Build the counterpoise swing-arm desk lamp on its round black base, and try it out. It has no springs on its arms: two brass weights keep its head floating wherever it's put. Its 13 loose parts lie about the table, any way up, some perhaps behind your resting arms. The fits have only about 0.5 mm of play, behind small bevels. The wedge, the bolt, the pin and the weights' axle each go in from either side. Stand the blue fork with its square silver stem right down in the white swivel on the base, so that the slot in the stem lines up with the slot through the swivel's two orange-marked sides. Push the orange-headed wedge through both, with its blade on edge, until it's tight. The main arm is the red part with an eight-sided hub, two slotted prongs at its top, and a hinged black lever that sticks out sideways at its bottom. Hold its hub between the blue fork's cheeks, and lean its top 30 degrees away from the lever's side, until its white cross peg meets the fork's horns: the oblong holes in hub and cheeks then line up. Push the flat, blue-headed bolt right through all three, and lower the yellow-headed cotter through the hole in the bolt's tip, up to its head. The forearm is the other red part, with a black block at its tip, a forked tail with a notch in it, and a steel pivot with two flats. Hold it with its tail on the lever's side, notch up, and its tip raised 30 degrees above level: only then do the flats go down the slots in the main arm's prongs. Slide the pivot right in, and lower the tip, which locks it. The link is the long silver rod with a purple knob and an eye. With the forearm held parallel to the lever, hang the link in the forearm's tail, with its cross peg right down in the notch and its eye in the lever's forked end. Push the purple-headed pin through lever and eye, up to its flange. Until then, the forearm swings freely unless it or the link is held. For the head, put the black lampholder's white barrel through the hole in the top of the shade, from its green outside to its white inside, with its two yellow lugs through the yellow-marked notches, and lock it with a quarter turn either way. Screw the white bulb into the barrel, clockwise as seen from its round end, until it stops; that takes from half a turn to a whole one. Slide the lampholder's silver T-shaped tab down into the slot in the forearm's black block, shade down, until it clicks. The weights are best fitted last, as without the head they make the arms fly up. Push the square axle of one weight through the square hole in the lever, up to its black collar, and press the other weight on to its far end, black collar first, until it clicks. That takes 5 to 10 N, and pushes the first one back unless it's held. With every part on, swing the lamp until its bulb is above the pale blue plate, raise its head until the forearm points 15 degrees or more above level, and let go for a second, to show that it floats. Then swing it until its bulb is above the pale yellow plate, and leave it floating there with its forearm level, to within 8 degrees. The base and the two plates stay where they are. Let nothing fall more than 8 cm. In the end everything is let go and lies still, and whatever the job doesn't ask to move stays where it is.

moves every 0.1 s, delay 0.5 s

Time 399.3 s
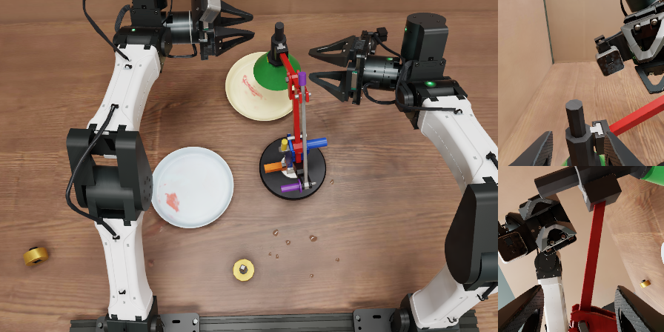C571 R530666356406521527509591459047 L505664374599509508507506400034

R507501498500500499500 L494504497497499500500
R514500495501500498500 L488504493495497501500
R519499492505499494500 L490509482486494502500
R521496489510497490500 L494512472480491503500
R522493486516494486500 L499516460469486504500
R525492485522493482500 L499520452460482505500
R534495482528491475500 L499524449453479506500
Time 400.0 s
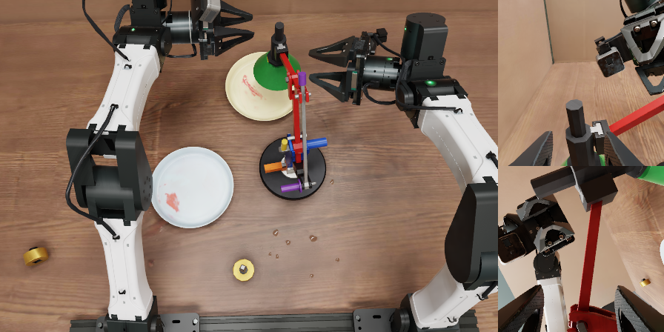C571 R532667355406523526509589455047 L504664374599509508508504400034

R541499478531489469500 L498527450452477506500
R550500472536486462500 L497531450451477507500
R557501468539483457500 L499535448449477506500
R562502465538481453500 L500536446449476507500
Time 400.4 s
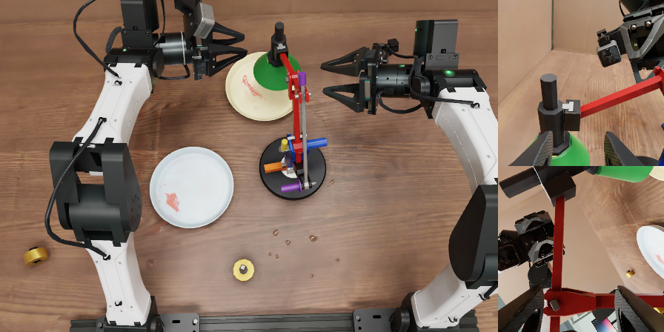C571 R538670349408534521521585451047 L501668362597516517520481404034

R564507462535481450500 L500537444448475507500
R566515458530481449500 L498536443448475507500
R567521454525483448500 L497537442448474507500
R567522454521484449500 L496538442447474508500
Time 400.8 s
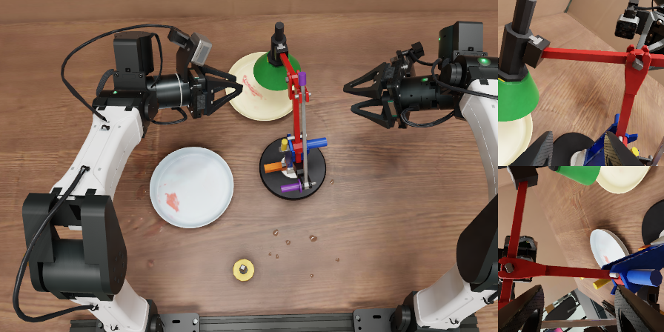C571 R550672340418554519546582466047 L499672347592531526539447425034

R566520455520485450500 L496538440447474508500
R556517461515487457500 L496538440448474509500
R546516466511489464500 L495538438448474509500
R528513478505492476500 L495537438448474509500
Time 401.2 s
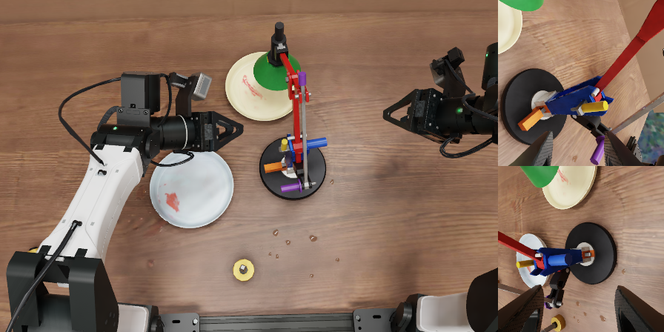C571 R571672327449579533585552506047 L498681325582553523558421478034

R515512485500495486500 L495536438448473509500
R507509492499498493500 L496533441451475509500
R505509493499500496500 L496531444453477508500
R503509493 L497529447456479508500
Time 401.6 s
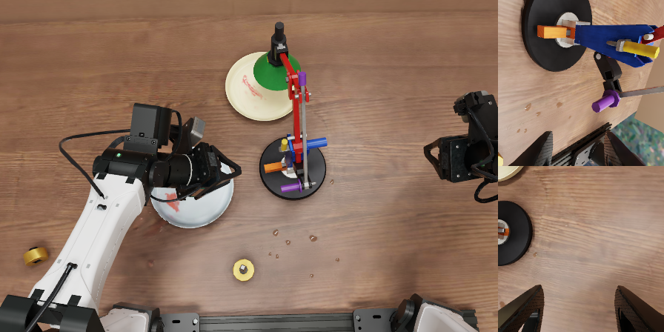C571 R588675316481586548597508524047 L496689305572568508563430534034

R503508493 L497527447458480507500
R502505495 L503527458468485505500
R501502497 L507527468477489503500
R501501498 L507520478485493502500
